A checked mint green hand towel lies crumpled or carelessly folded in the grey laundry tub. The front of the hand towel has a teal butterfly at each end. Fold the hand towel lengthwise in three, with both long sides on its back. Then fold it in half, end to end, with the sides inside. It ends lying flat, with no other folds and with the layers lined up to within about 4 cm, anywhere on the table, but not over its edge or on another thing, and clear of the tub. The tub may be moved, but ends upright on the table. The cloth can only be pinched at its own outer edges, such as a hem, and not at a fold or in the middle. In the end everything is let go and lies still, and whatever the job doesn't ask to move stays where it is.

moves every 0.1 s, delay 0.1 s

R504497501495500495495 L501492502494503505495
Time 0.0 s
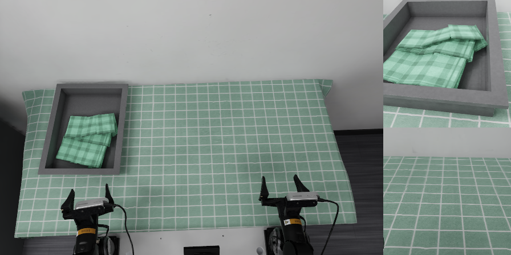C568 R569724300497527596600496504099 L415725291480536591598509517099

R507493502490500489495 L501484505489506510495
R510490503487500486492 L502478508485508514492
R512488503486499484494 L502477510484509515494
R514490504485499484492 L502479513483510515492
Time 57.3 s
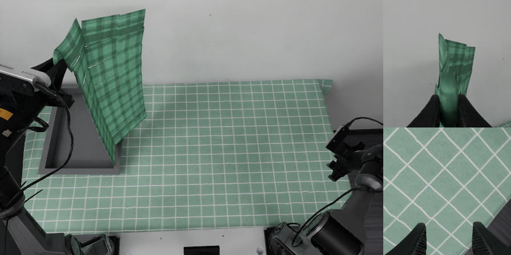C568 R614722312500597525567481572036 L429615335528518594596499472011

L461487501507485499490
L456488501507483500490
L455491501507483500490
L453495501506483501490
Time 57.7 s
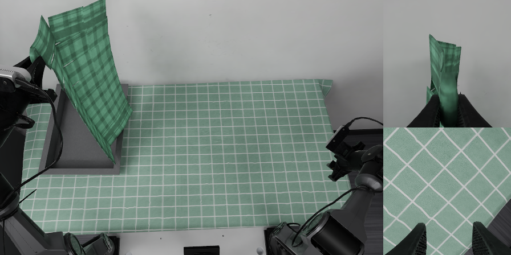C568 R614722312500597525567481572036 L417615337515516597599498485011

L461495500506486501490
L462497499506486502490
L464497498506487502490
L467496497506488502490
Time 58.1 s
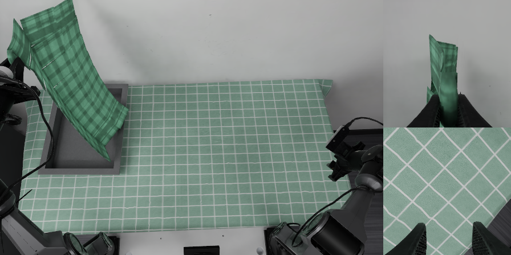C568 R614722312500597525567481572036 L404619338502516599600498498011

L477492496505491502490
L481491496505492501490
L483491496506493501490
L481492496505492501490
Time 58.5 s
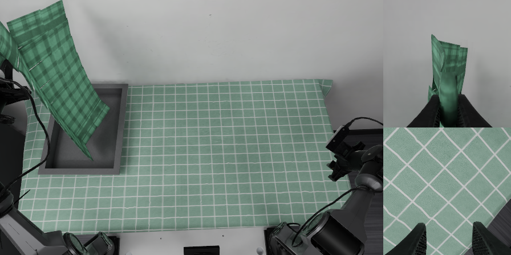C568 R614722312500597525567481572036 L398621338496516599600498504011

L482492496505493502490
L486490496505494502490
L486491496505494502490
L487491496505494501490
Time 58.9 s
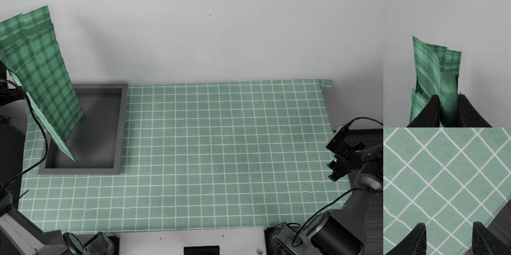C568 R614722312500597525567481572036 L394622338492516598600499508011

L487491497505494501490
L488490496505494502490
L491489496505495502490
L493489495505496502490
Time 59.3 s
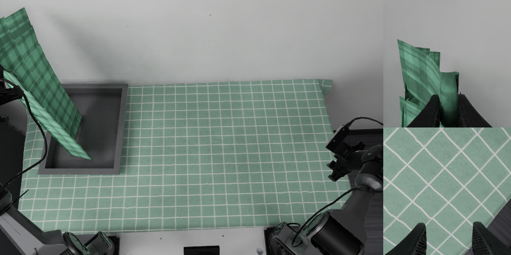C568 R614722312500597525567481572036 L392623338490515598599498510011

L493489495504496502490
L494489495504496502490
L495488495504497502490
L495488495504497502490
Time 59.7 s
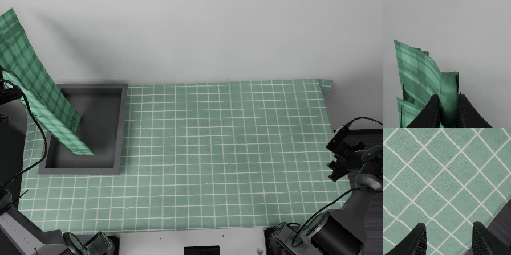C568 R614722312500597525567481572036 L391623338489515598599499511011

L497489495504497502490
L499491496504498501490
L500493497
L500498499
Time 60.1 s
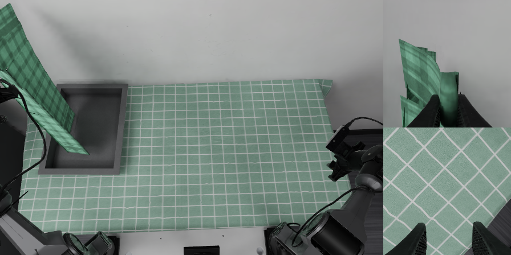C568 R614722312500597525567481572036 L390620337486511598599500514011

hold
hold
hold
hold
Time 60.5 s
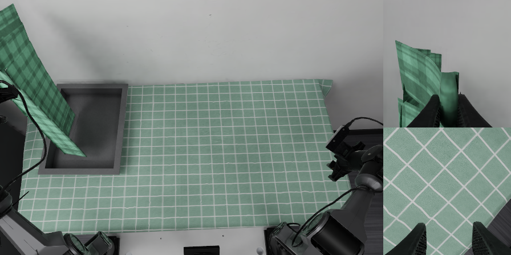C568 R614722312500597525567481572036 L390620337486511598599500514011

hold
hold
hold
hold
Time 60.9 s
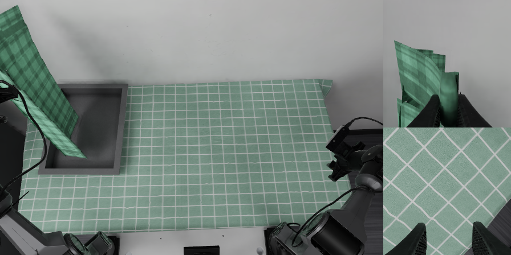C568 R614722312500597525567481572036 L390620337486511598599500514011

hold
hold
hold
hold
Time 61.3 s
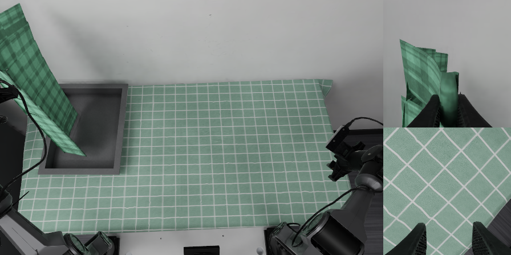C568 R614722312500597525567481572036 L390620337486511598599500514011

hold
hold
hold
hold
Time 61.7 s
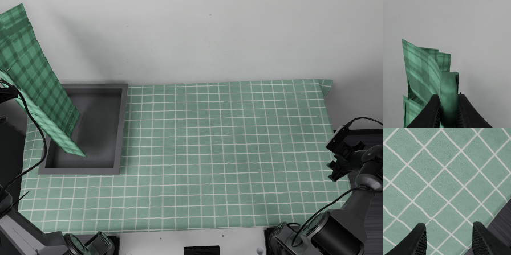C568 R614722312500597525567481572036 L390620337486511598599500514011

hold
hold
hold
hold
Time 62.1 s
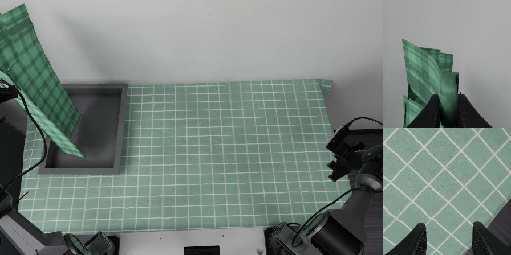C568 R614722312500597525567481572036 L390620337486511598599500514011

hold
hold
hold
hold
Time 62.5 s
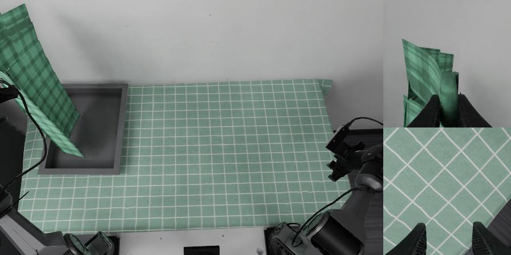C568 R614722312500597525567481572036 L390620337486511598599500514011

hold
hold
hold
hold
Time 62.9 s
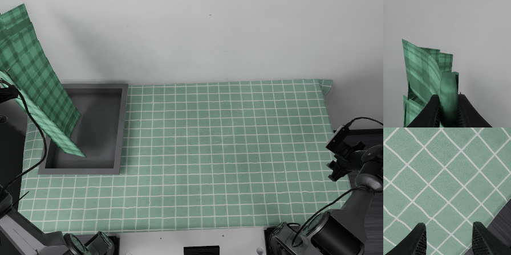C568 R614722312500597525567481572036 L390620337486511598599500514011

hold
hold
hold
hold
hold
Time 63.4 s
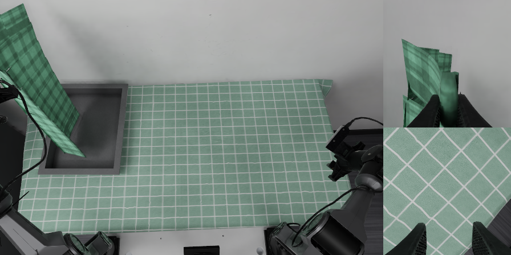C568 R614722312500597525567481572036 L390620337486511598599500514011

hold
hold
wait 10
L502514504499502501490
L505528508499505501490
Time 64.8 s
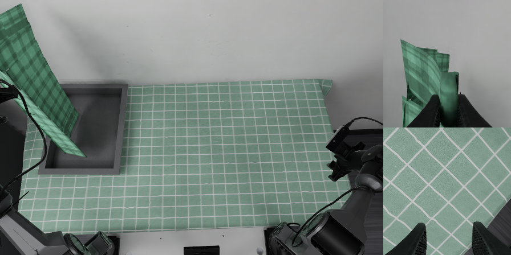C568 R614722312500597525567481572036 L390621337487511598599500514011

L504532510499505501490
L508535511499507502490
L513536511499508503490
L514531509499508504490
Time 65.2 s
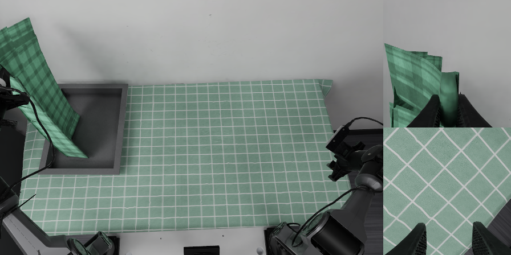C568 R614722312500597525567481572036 L392633340493513599600501507011

L521529506497509505490
L527529504496511507490
L529527502496511507490
L532528500495512509490
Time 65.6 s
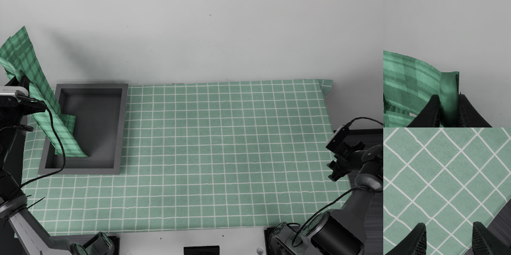C568 R614722312500597525567481572036 L398643342501516599600507498011

L537529499494513509490
L539528498494514509490
L540529497494515510490
L541530495493515511490
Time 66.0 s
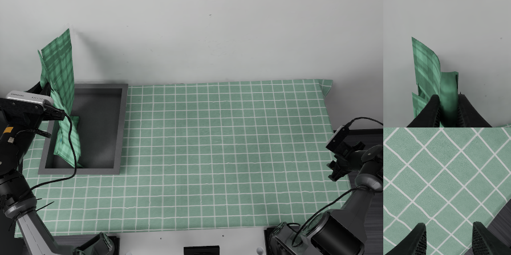C568 R614722312500597525567481572036 L408651342511522597598516485011

L541531494493515511490
L542531493494515511490
L542532493494515511490
L541531493495515511490
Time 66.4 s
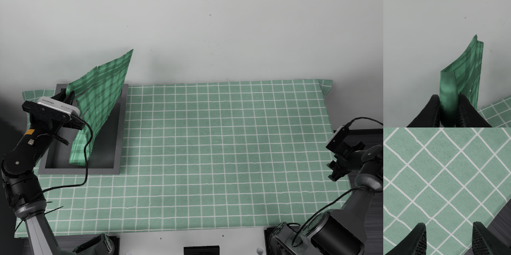C568 R614722312500597525567481572036 L421660341523529593592526469011

L539530492495514511490
L538529492495513511490
L538529492495513511490
L526521495496509508490
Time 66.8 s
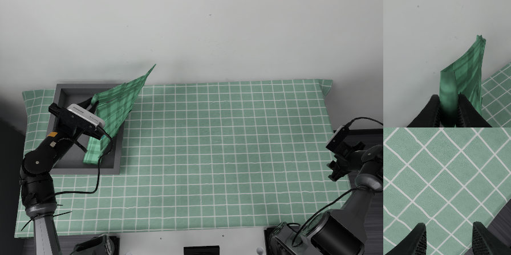C568 R614722312500597525567481572036 L435670339534538586582534453011

L526521494495509508490
L530522493494510508490
L536527492493511509490
L526522494494508506490
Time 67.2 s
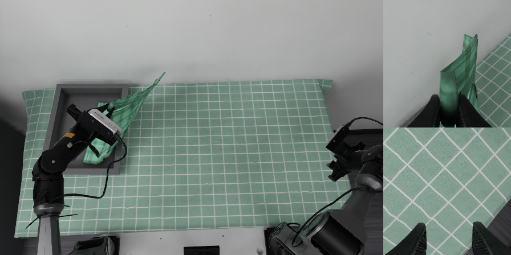C568 R614722312500597525567481572036 L444675337539543581574539445011

L526524495493508506490
L530527494492508507490
L536531493491510508490
L525525495492507506490
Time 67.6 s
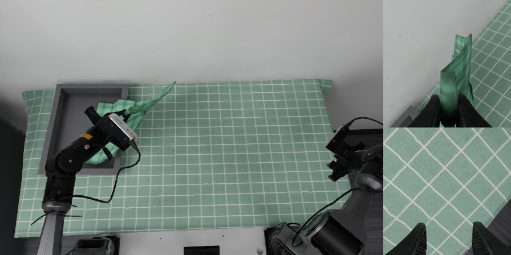C568 R614722312500597525567481572036 L454681335543550575565540436011

L526525495492507506490
L530526494492508507490
L537528493491509508490
L526520495493506506490
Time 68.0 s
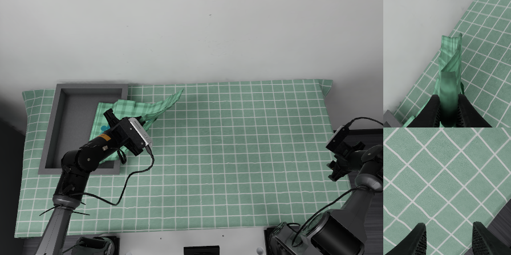C568 R614722312500597525567481572036 L464688333546559566556539427011

L526518495493505505490
L531519494493506506490
L538522492491508507490
L527517495493505505490
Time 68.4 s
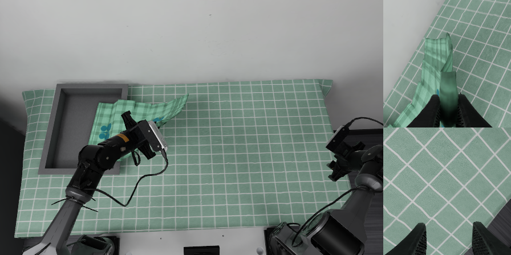C568 R614722312500597525567481572036 L474693332547566559549536421011

L527518493492505505490
L531520491491506506490
L538524489490508507490
L527520491492506506490
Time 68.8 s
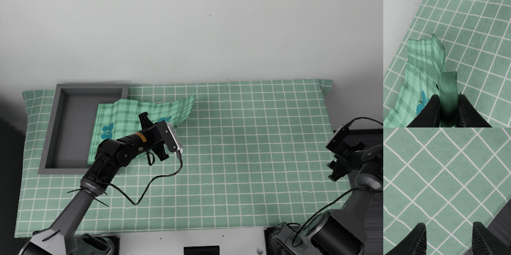C568 R614722312500597525567481572036 L484698330548572551542532415011

L527520491492505506490
L531520489491506507490
L537522488490507507490
L526519490492505506490
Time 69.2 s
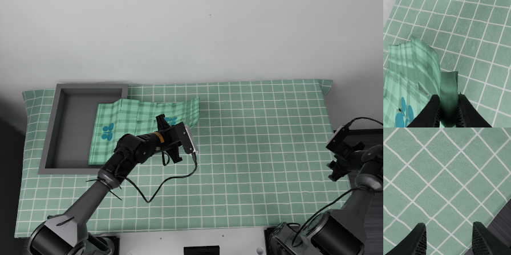C568 R614722312500597525567481572036 L495703328547577542535527410011

L526519490493504506490
L530519489493505506490
L537521487492506507490
L526517489493504506490
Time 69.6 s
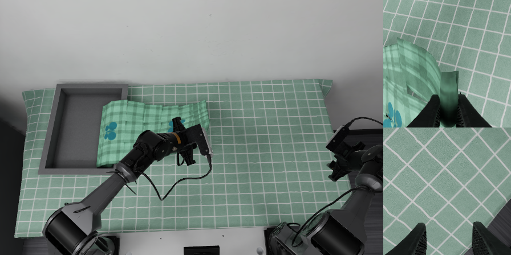C568 R614722312500597525567481572036 L505708326547582534530522407011

L526518489493504506490
L529519488493504506490
L536521486492505506490
L525518488494503506490
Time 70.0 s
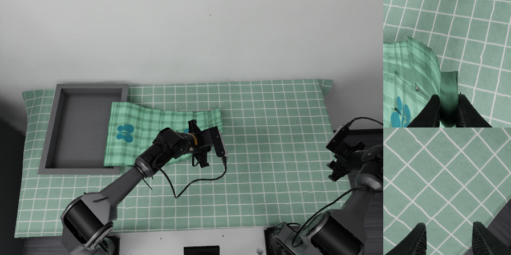C568 R614722312500597525567481572036 L516713324545585527525516405011

L525518488494503506490
L528519488494503506490
L534521487493504505490
L523518489495503505490
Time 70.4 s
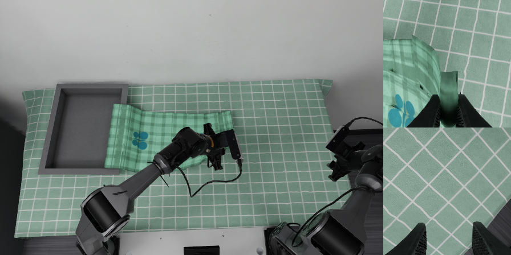C568 R614722312500597525567481572036 L526718321544587520522512403011

L523519488495502504490
L528519487495501504490
L533521485494502503490
L535522484494502503490
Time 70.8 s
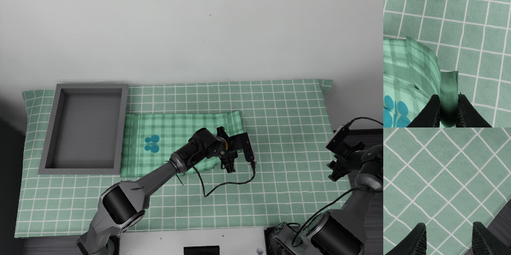C568 R614722312500597525567481572036 L537722319544588516520508402011

L535523484495501503490
L534522483495501502490
L533522482495501502490
L533524481496501502490
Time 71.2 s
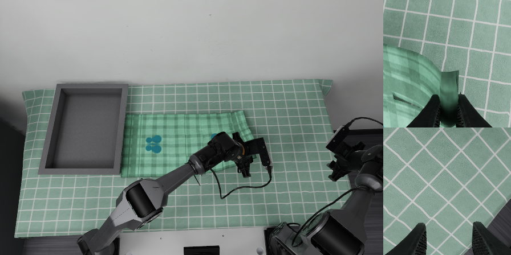C568 R614722312500597525567481572036 L549729316545589512519503402011

L530523482496501502490
L528525479497501502490
L527528478498501502490
L523526479
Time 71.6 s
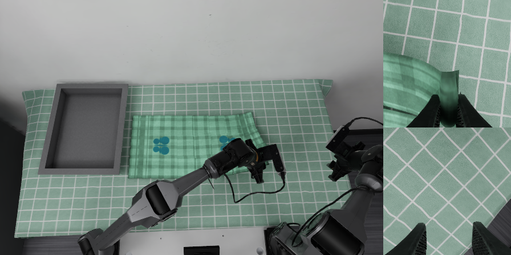C568 R614722312500597525567481572036 L560736312546588509518500402011

L521528478499502502490
L520530477500503501490
L516525481500503501490
L514525483501503501490
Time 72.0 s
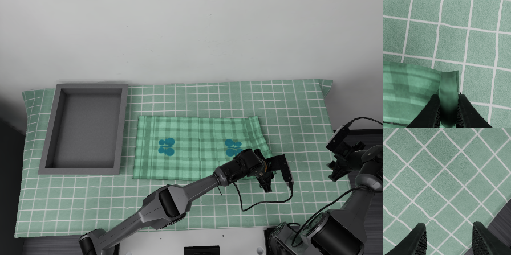C568 R614722312500597525567481572036 L567745305546588506516499401011

L512522484501504501490
L511521485501504501490
L508515489501504501490
L506513489501504501490
